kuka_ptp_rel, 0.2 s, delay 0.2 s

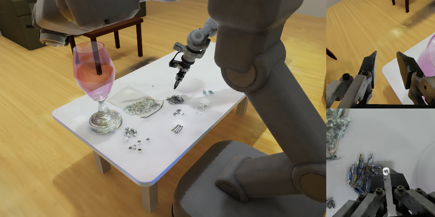R joints -13 45 -68 100 98 -23 45, 387 -126 62, 32 11 -94, 38 -93 2, 11. L joints -58 0 108 -106 -61 5 8, 556 385 417, 82 -31 -49, -48 -83 -29, 30. Camera -296 766 734, 53 -61 -59, -76 -65 -1

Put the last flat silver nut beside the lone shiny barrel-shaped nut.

R: PTP_REL {A1 -2.98, A2 1.75, A3 -1.61, A4 2.77, A5 -0.16, A6 2.08, A7 4.71}
R: GRIP(8.9)
L: GRIP(29.7)
